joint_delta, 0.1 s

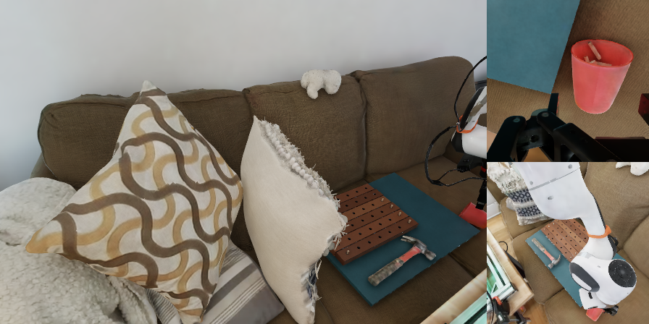R joints -18 66 -29 -105 45 153 84, 329 -448 122, -17 -5 -99, 36 -93 -2, 82. Camera 1 733 880, 70 -37 -60, -43 -90 5

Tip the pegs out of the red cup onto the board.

R548550457548471463599501
